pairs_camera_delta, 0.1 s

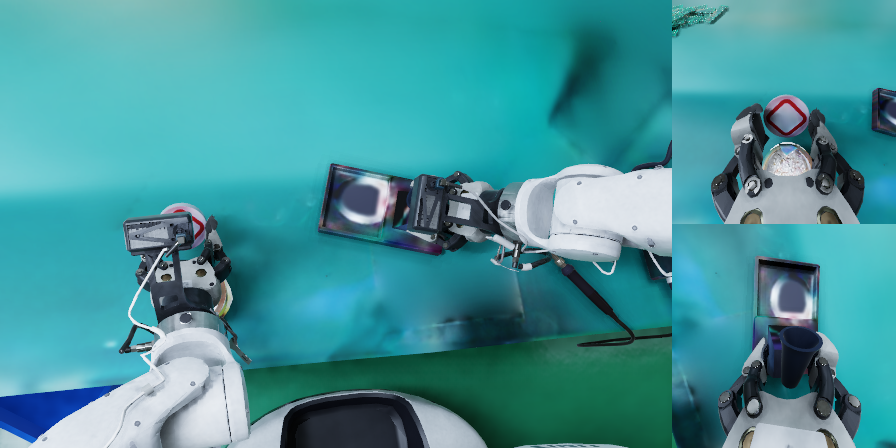R 113 -20 890, -72 -3 69, 16 -98 12, 55. L -193 8 788, -22 -73 65, 98 -14 17, 59. Camera 867, 11 -27 -95

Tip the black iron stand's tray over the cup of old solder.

R: grip=-40 | L: position x=-1 y=-6 z=+4 rotation rx=+0.3 ry=-0.1 rz=+0.1 grip=-11
